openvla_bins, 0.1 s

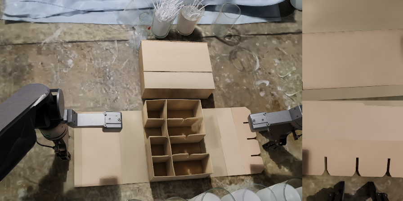R 345 110 960, -27 42 87, -10 -91 40, 43. L -226 120 848, -7 41 91, 10 91 -40, 46. Camera 859, 17 -42 -89

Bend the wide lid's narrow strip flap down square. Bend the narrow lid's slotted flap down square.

128 128 128 128 128 128 154 128 128 128 128 128 128 161
